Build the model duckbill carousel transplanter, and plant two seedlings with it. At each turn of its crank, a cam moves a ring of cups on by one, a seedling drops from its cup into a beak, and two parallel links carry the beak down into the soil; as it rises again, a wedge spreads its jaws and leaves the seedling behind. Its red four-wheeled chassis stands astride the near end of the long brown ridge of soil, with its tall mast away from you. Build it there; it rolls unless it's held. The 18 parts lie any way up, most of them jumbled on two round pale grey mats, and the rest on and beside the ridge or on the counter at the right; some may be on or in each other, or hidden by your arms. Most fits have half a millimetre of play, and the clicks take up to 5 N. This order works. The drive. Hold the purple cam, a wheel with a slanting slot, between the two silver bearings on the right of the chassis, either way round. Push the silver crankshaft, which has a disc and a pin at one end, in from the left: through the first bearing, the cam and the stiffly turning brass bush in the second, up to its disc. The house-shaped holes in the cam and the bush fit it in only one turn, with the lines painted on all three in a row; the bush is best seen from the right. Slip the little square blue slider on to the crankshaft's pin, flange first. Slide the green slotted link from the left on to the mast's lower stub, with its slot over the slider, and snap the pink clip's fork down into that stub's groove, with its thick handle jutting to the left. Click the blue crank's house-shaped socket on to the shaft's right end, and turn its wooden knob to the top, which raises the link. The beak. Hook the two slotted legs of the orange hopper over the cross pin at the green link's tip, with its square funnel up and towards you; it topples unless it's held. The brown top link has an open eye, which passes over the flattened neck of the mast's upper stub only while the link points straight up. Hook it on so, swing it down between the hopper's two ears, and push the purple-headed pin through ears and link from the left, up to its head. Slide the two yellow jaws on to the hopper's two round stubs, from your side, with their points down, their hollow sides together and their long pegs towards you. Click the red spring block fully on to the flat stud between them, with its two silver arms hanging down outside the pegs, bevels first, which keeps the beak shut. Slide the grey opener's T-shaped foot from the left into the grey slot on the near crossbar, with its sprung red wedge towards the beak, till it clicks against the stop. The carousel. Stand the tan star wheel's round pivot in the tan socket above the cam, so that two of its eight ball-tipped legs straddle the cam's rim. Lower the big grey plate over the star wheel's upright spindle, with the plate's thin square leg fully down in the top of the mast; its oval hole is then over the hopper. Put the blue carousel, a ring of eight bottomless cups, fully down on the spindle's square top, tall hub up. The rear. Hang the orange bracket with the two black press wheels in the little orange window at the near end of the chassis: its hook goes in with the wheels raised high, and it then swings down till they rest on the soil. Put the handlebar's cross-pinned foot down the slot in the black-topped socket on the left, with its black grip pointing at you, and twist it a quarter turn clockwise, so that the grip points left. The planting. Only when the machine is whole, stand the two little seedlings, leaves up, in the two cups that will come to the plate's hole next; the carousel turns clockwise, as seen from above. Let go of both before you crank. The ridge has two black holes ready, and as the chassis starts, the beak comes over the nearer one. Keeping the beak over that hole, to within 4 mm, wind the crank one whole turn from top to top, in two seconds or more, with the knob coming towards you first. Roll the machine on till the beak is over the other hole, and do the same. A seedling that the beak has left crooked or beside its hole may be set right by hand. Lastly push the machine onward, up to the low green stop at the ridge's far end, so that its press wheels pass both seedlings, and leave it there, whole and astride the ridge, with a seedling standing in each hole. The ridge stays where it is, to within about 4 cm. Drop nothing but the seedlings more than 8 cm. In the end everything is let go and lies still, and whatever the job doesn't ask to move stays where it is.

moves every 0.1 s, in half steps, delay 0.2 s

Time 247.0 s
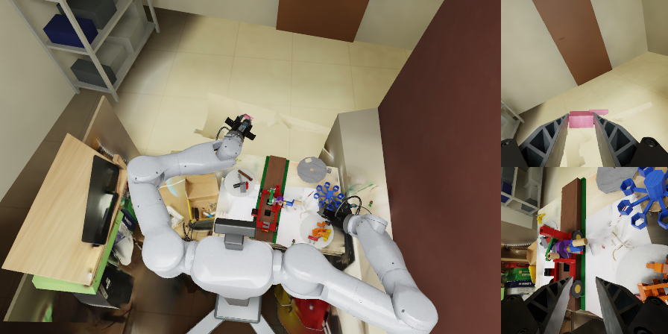C561 R578790356451573548576562483023e606705257 L501756456527528592584540463025e415718362

L516482497508506503490
L518482496508508503490
L524476494511510504490
L524476494511510504490
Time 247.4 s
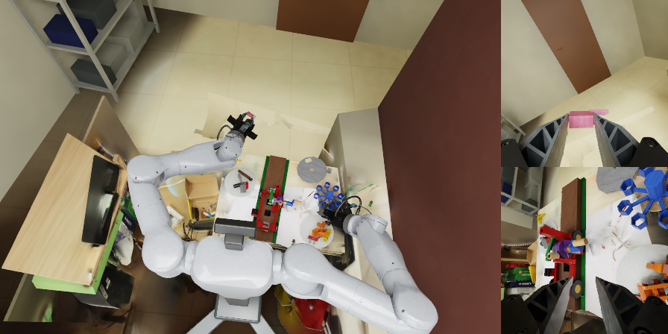C561 R578790357451573548576563483023e606705257 L504752456532522592581545461025e415717362

L525476491511512504490
L525474491512510503490
L515482495507506501490
L517484494507508501490
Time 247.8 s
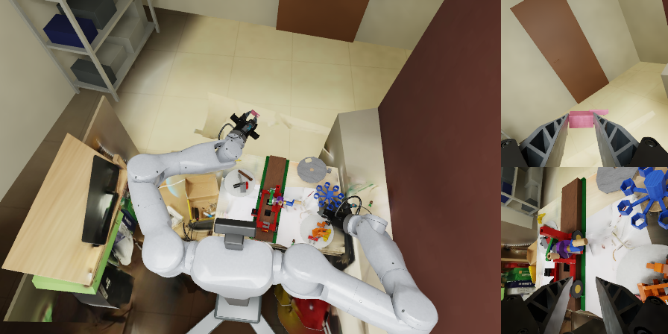C561 R578790357451573548576563483023e606705257 L508747455538516591576550459025e416715362

L522480490511510504490
L524478489511510506490
L526478489511512504490
L526478489511512504490
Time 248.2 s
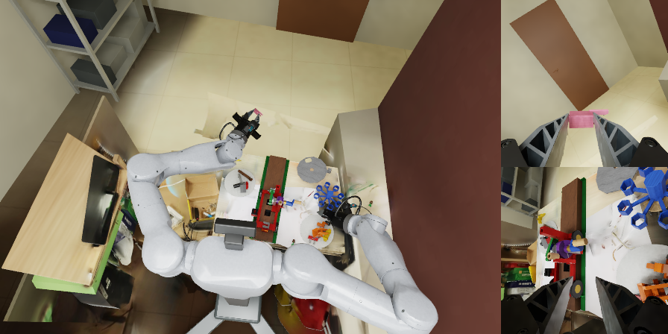C561 R578790357451573548576563483023e606705257 L511744453542512590573555459025e416714362

L523480488511510504490
L526480484511512504490
L527482481511512504490
L526482484513512505490
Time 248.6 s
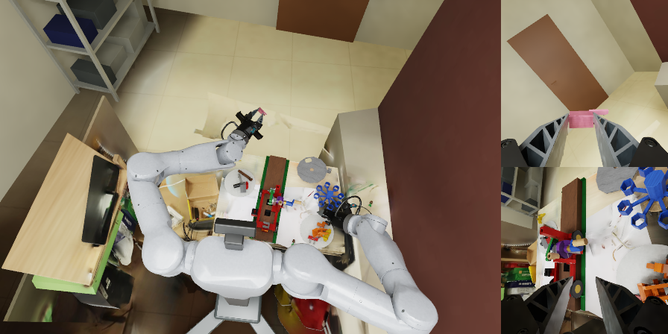C561 R578790357451573548576563483023e606705257 L516740451549506587568560458025e416713362

L524484485511512504490
L521486484509510505490
L523482483511512504490
L526484480511514504490
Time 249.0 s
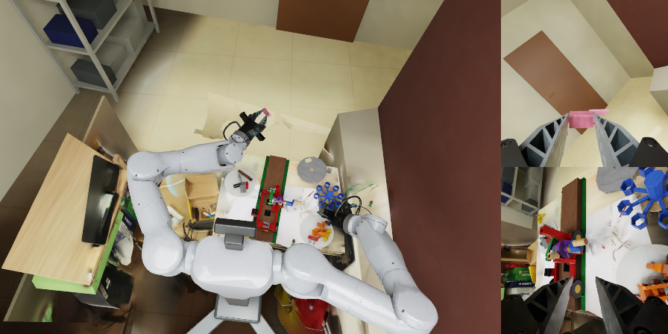C561 R578790357451573548576563483023e606705257 L520737448555502583562566457025e416711363

L524486480511512506490
L522488481511510504490
L524488480511512504490
L525490478511512504490
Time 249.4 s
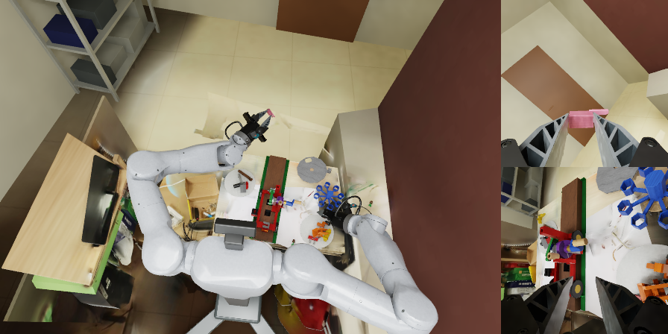C561 R578790357451573548576563483023e606705257 L524735445562497578556571458025e417710363

L522490477511512504490
L524492476510514507490
L521492479509512505490
L520490480511510504490
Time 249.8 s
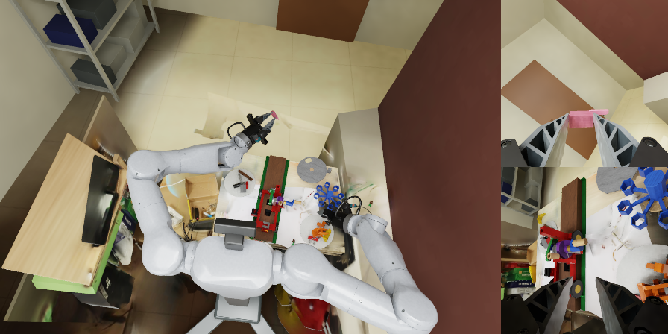C561 R578790357451573548576563483023e606705257 L528733441569494573550576459025e417709363

L520496476509512505490
Re500490504 L521496473509512505490
Re500490504 L521494473511512506490
L520494476509512505490
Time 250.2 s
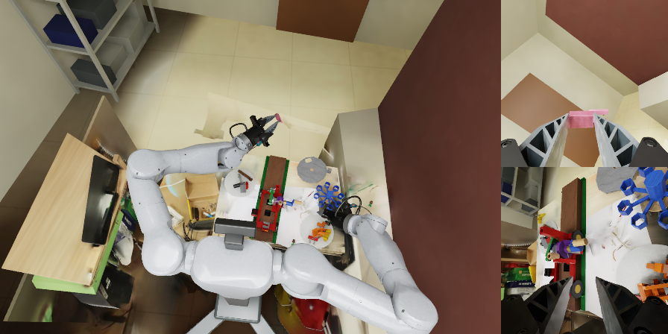C561 R578790357451573548576563483023e606705257 L532732437574492566544581460025e417708363

R496498502501498497507 L518498477509512505490e500504500
R493496503503494497507 L519500474509512505490e500506500
R490496502505492496500 L517502475508512503490
R490494502505492496500 L516498473509512505490
